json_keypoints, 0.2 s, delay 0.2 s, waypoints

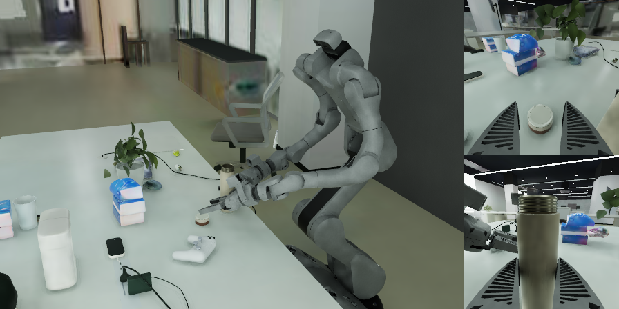R 429 -78 98, 93 31 -20, 32 -95 0, 72. L 541 3 78, 63 -64 -44, -71 -70 0, 87. Camera 1026 1622 924, -32 -88 -34, -94 34 0
{"right": {"points": [317.4, -115.5, 122.3, 414.4, -35.0, 97.8, 443.3, -121.9, 97.6]}, "left": {"points": [465.5, 79.6, 130.2, 503.2, -34.9, 77.7, 579.4, 40.6, 77.5]}}

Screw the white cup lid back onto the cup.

{"right": {"points": [317.4, -115.6, 122.2, 420.8, -54.4, 97.6, 436.8, -102.7, 97.5]}, "left": {"points": [469.3, 79.2, 121.6, 506.4, -36.2, 69.9, 584.0, 40.0, 69.8]}}
